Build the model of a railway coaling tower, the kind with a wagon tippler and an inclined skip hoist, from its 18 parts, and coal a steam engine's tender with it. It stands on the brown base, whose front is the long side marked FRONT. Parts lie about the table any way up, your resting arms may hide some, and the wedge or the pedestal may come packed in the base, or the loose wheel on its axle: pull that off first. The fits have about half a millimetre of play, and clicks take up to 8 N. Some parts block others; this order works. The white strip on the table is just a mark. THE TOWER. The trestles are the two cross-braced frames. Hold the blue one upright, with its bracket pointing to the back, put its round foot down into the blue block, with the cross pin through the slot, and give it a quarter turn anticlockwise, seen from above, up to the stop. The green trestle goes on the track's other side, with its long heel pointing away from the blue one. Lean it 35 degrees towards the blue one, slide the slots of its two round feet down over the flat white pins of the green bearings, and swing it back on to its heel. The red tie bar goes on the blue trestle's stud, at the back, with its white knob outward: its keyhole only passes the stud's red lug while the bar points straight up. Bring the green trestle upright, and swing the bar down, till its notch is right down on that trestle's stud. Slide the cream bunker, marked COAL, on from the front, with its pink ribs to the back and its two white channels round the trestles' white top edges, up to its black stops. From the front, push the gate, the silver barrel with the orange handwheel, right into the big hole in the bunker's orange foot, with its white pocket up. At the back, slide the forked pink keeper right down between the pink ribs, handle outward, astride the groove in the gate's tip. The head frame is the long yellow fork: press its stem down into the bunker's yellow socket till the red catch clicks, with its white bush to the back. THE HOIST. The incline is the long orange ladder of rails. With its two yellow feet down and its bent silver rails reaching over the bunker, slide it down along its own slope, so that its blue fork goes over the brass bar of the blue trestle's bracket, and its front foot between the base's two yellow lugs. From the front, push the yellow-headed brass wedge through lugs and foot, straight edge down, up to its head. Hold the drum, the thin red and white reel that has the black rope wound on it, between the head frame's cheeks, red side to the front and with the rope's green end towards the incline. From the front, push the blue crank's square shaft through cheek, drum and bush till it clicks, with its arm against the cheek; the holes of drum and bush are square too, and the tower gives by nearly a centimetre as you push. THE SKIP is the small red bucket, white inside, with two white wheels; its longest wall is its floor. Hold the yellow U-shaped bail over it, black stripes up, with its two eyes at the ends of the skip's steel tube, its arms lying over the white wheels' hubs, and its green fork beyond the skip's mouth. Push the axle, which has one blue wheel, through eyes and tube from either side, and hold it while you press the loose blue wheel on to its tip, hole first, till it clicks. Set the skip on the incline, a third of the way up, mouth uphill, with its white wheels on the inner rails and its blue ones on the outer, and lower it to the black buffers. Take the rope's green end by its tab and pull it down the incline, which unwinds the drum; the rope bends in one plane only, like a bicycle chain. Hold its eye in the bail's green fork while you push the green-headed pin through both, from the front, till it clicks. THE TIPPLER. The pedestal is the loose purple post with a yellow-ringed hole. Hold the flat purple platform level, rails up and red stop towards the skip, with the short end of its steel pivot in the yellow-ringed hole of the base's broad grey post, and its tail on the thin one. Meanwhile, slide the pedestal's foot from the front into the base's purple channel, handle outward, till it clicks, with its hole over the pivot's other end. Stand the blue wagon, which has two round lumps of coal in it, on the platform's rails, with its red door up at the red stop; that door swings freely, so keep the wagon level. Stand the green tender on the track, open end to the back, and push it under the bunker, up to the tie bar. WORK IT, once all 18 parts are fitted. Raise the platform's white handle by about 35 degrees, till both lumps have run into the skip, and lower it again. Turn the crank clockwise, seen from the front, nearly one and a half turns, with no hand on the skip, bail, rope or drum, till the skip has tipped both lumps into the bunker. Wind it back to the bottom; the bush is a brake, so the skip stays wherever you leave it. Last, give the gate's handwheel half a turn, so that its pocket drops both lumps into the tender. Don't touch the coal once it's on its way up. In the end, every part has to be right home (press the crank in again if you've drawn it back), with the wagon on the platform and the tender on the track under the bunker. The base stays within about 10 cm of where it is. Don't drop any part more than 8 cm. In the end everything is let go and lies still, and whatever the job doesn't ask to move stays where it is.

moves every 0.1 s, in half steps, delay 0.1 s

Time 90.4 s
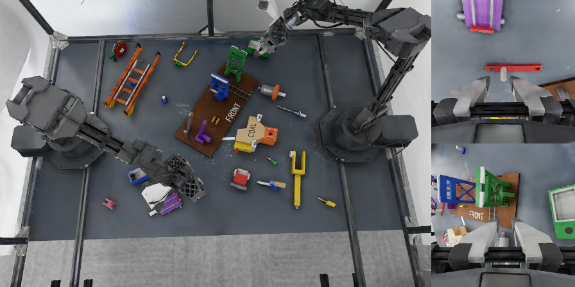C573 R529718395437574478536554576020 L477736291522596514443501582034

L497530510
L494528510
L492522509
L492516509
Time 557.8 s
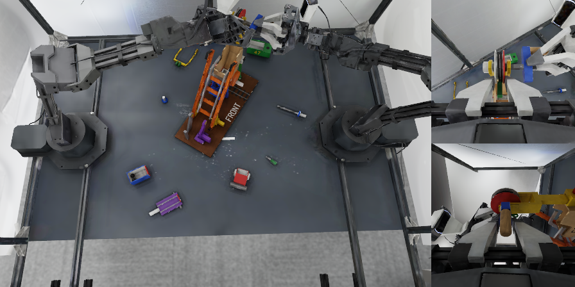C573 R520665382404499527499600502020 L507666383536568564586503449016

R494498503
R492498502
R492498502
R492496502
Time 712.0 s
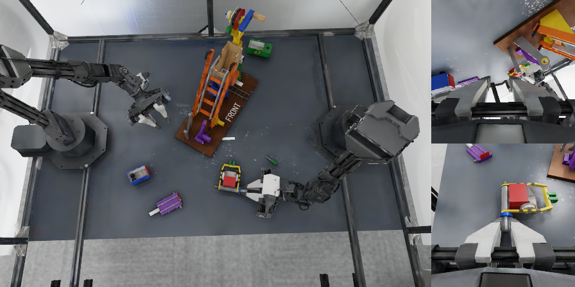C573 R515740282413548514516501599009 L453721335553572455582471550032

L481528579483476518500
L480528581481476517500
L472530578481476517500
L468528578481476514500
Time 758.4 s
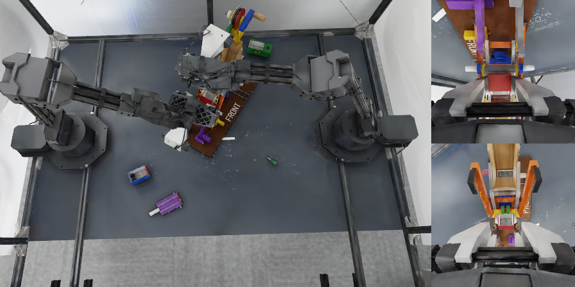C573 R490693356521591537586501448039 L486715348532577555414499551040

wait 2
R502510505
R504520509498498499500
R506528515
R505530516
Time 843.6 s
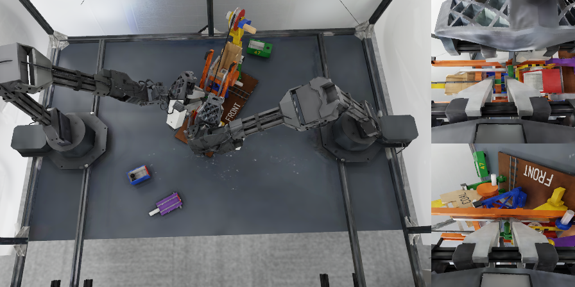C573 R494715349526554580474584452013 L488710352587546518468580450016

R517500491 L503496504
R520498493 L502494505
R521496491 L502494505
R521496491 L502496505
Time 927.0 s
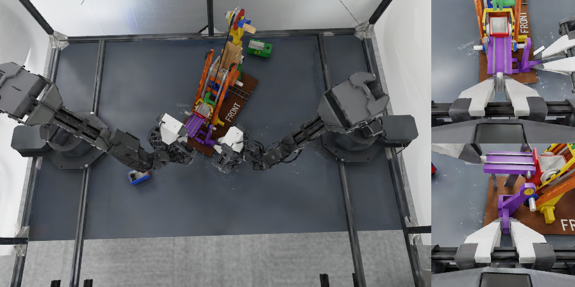C573 R491736322425550544550498587010 L468723322538572559584501445011

R498492503
R498494503
R499496502
R500496500
R497494498
R498494499
R497492498
R497490498
R498488499
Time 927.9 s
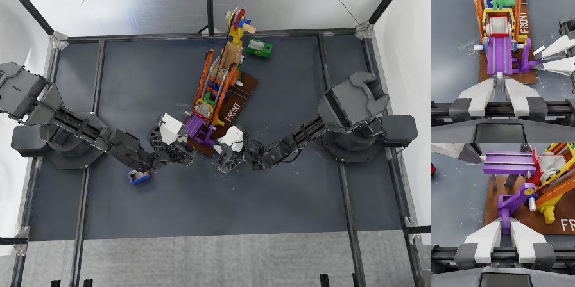C573 R491736322426550544550498587010 L468723322538572559584501445011

R498488499
R499488502
R501490503
R501490503
R502492505
R500494504
R499492502
R499492502
R500492500
R499492502
R500492500
R499492502
R499492502
R499492502
R499492502
R500492500
R499492502
R498492503
R495492504
R495492504
R493492505
R500500500500500500491
R500500500
R500498500
R500496500
R501494498
R503492499
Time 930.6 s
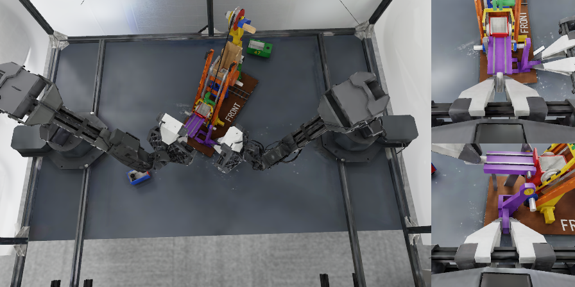C573 R491736322426550544550498587010 L468723322538572559584501445011

R504490497
R504490497
R502490497
R499486493498500503491
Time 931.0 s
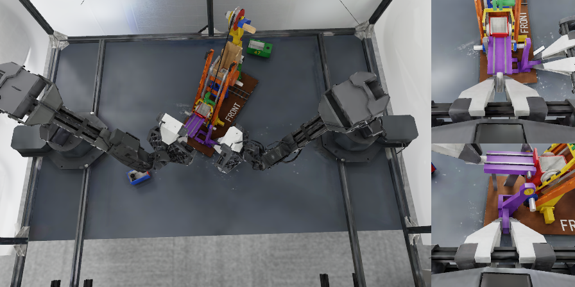C573 R491736322426551544550497587010 L468723322538572559584501445011

R499486493
R500488496
R500488496
R500488496
R501488494
R499488493
R500488496
R500490496
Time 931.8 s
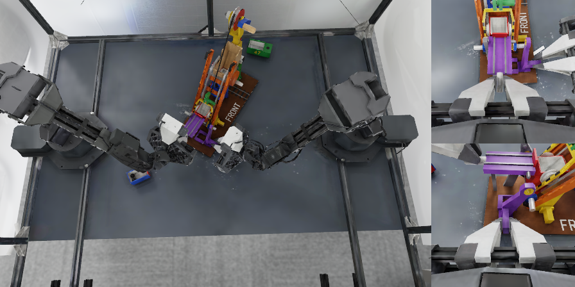C573 R491736322426551544550498586010 L468723322538572559584501445011

R500492496
R500494496
hold
hold
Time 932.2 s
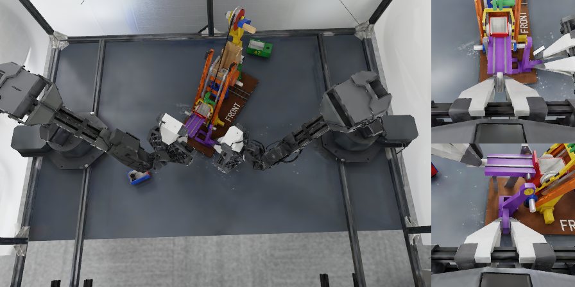C573 R491735321425550544550499587010 L468723322538572559584501445011

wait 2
R504498497
R507496495
R507498495
R504498497
hold
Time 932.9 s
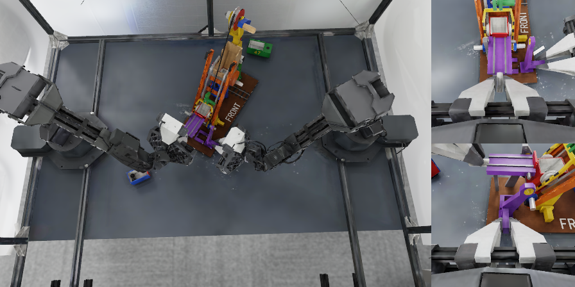C573 R492734320425550544549499587010 L468723322538572559584501445011

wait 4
R501506507
R501510510499502502491
R500512512
R501512510
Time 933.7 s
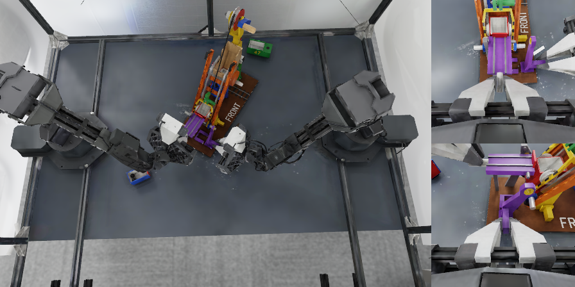C573 R492734320424549543550501587010 L468723322538572559584501445011

R503512511
R501514510
R502512508
R502512508
R501510507
R502512508
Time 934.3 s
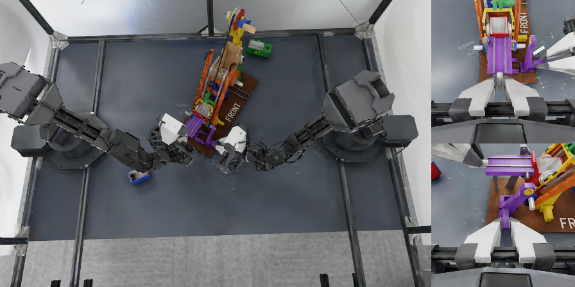C573 R493735321424549543550500587010 L468723322538572559584501445011

R502510505
R501506503
hold
hold
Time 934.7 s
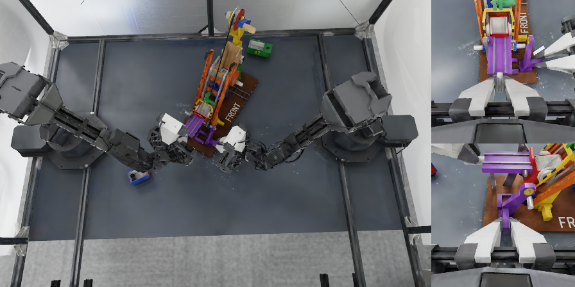C573 R493736322425550544550499586010 L468723322538572559584501445011

hold
R497500501
R495504504
R495502504
R496500500
R497498498
R497500498
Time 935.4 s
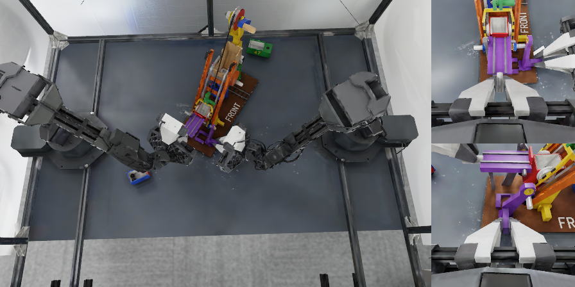C573 R492736322425549544550500586010 L468723322538572559584501445011

R497498498
R497500498
R497498498
hold
hold
R497498498
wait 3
R497498501
R497500501503500499491
R495500502
R496500503
R495498504
R498500503
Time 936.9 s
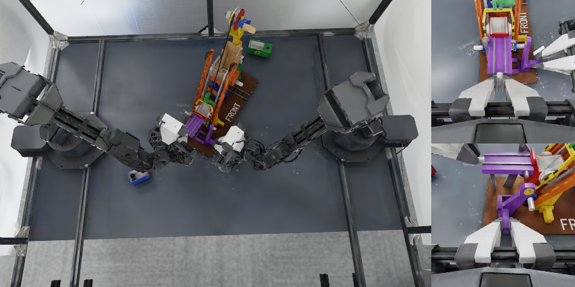C573 R492736322425549544550500586010 L468723322538572559584501445011

R495500504
R494500506
R500500500
R500500500
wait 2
R499500497
R499498493500498500491
R501500494
R500498496
R500498496
R500498496
R500498496
R500498496
R498498495
R500500496
R500498496
R505498491
R509496489
R510496487
R509496491
R509498491
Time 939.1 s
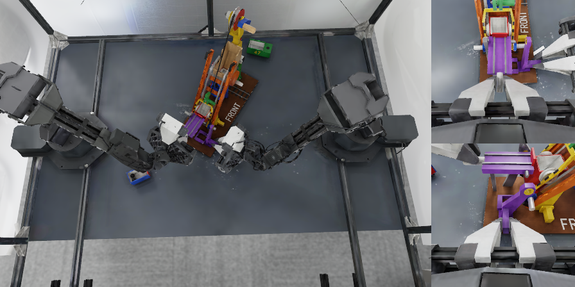C573 R492736322425549544551499586010 L468723322538572559584501445011

R509498491
R509498491
R509498491
R507498492
R505498496
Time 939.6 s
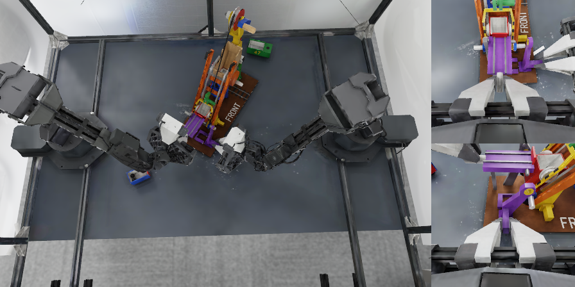C573 R492736321425549544550499587010 L468723322538572559584501445011

R502498497
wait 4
R499498506
R498498512502502501491
R497498514
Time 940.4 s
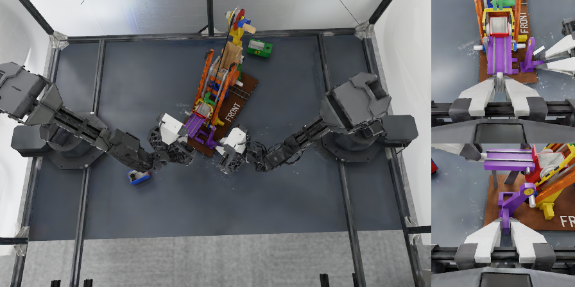C573 R493736321425549543549499587010 L468723322538572559584501445011

R498500512
R497498510
R499500511
R498498512
R499500511
R497500510
R498500508
R499502506
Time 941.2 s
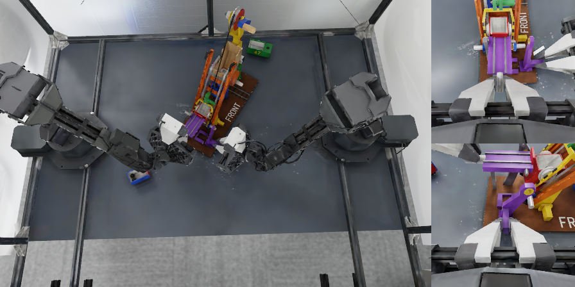C573 R493736322425549544550499586010 L468723322538572559584501445011

hold
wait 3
R498504499
R496504503
R496504503
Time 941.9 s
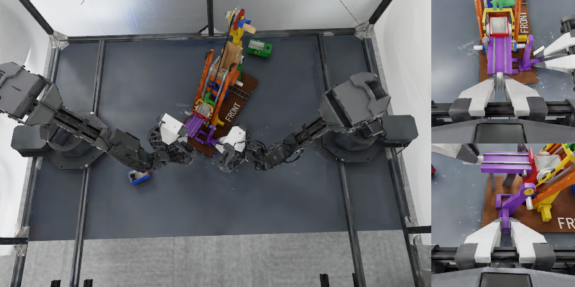C573 R493736322425549545550499586010 L468723322538572559584501445011

hold
hold
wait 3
R497502501
R495500502
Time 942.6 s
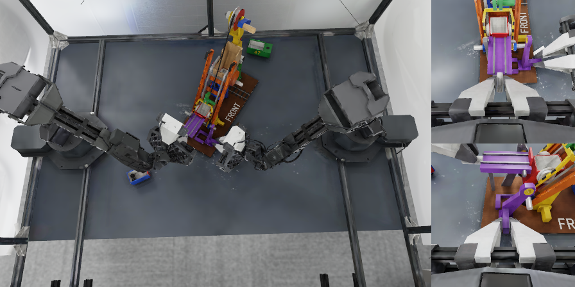C573 R492736323425549545550498586010 L468723322538572559584501445011

R495502502
R495500502500502500491
hold
R497502501
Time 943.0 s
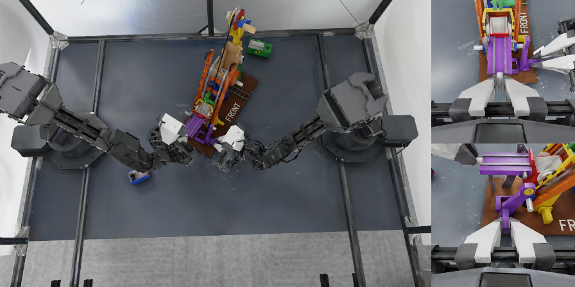C573 R491736323425549545551500586010 L468723322538572559584501445011

R496500503
R495500504
R495500504
R494502503
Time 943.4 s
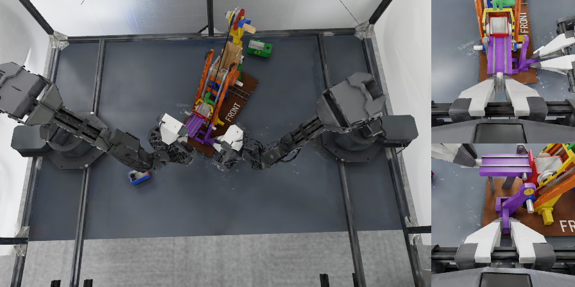C573 R490736323425549545552500586010 L468723322538572559584501445011

R494502506
R493502505
R493500505
R494502506
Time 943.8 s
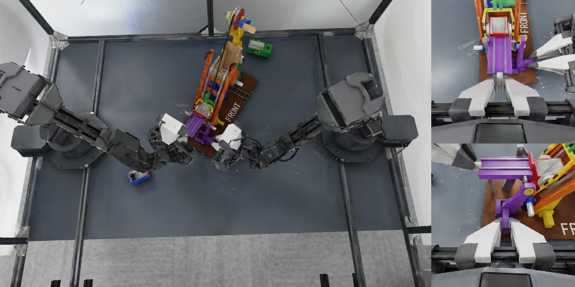C573 R489736324425549545552500585010 L468723322538572559584501445011

R493500505
R495500504
hold
hold
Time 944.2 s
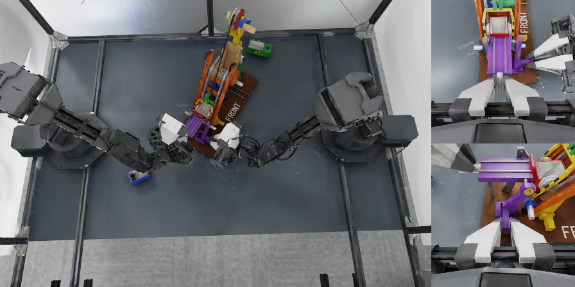C573 R488736325425549545552500586010 L468723322538572559584501445011

hold
L503502499500496500490
L505500498500492500490
L507500499500492500490
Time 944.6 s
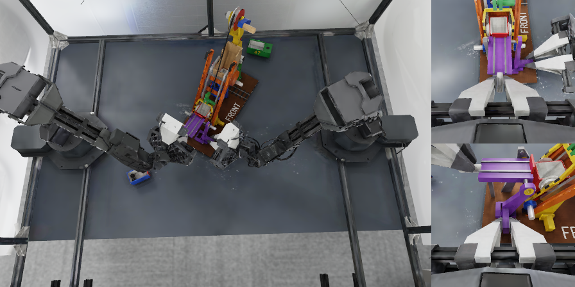C573 R488736325425549545551499586010 L469723322537572559584501446011

L504502500
hold
hold
hold
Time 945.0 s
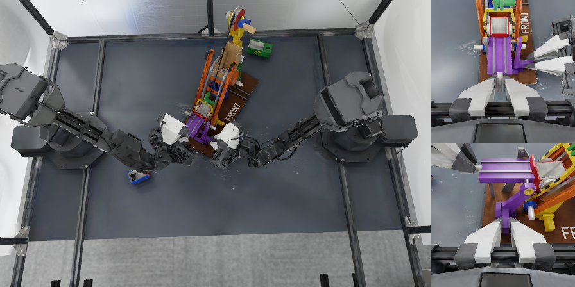C573 R488736325425549545551499586010 L469723322536572560585501448011

R499502502501500498491
R497500501502500497491
hold
hold
hold
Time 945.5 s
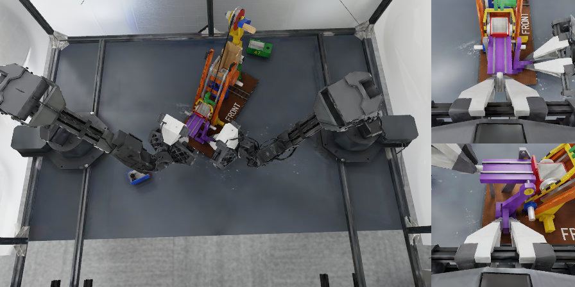C573 R488736325426549545551497586010 L469723322535571560586501448011

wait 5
R499502502
R498502499498498499491
hold
hold
hold
R500500500
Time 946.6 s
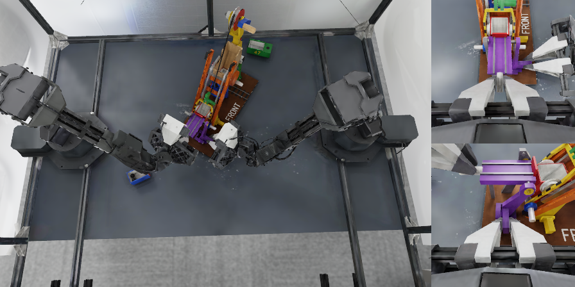C573 R487736325426549545551498586010 L469723322535571560586501448011

R502498501
R503496499
R503496499
R504494500
R504494497
R502496501
R500494500
R499496502499500502491
R496494503
R495496504
R494496506
R500500500
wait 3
R498498503
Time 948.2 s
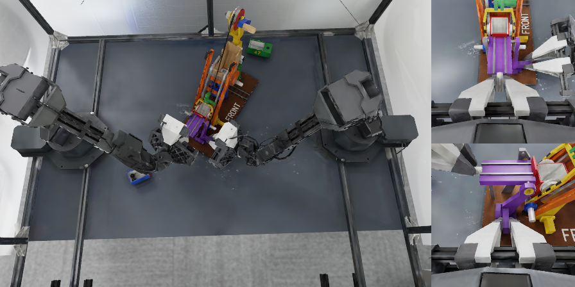C573 R487736325426550545551499586010 L469723322535571560586501448011

R497498505
R496498507
R493498508501502498491
R492498509
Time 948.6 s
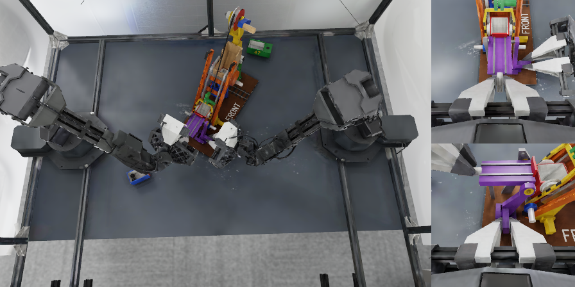C573 R487736325426550545551499586010 L469723322535571560586501449011

R490496510501502503491
R500500500500500500491
hold
hold
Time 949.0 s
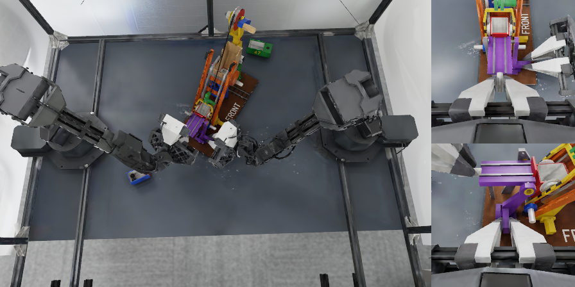C573 R487736325426550545552499586010 L469723322535571560586501449011

hold
R498500503
R496500507
R497502505
R497502505
R495502504
R494504503
R495502502
R493500501
R493500501
R493496501
R495496502
R495494502
R496496503
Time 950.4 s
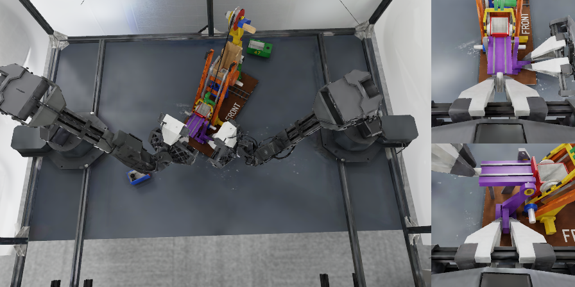C573 R487736326426550545551499586010 L469723322535571560586501449011

R497496505
R497498505
R499500506
R497498505
R497500505
R496498503
R495500504
R495498504
R495500504
R495498504
R495498504
R495498504
R495498504
R495498504
R495498502
R495498504
R494498506
R493498505
R493500505
R490498506
R489498508501500503491
R500500500500500500491
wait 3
R503498499
R506500497
R511500492
R517500491
R517500491
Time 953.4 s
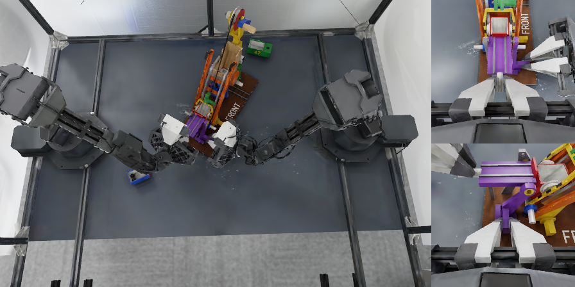C573 R487736326426550545551499586010 L469723322536572560586501448011

R514498492
R512500495
R510500494
R510500494
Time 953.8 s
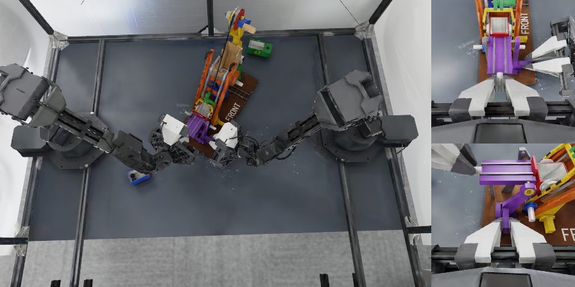C573 R487736325426550545551498586010 L469723321536572560586501448011

R510500494
R506500497
hold
hold
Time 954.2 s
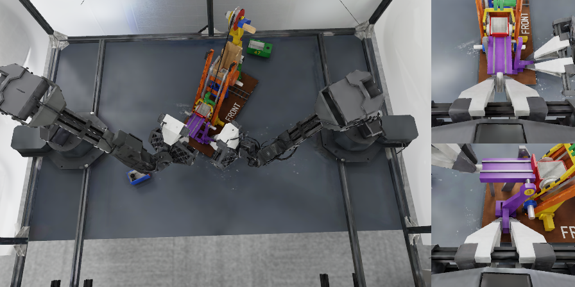C573 R488736325426550545551498586010 L469723321535572560586501449011

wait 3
R497500501
R495500504503498499491
R495500504
R495500504
R495500504
R497500505
R497500505
R496500503
R497500505
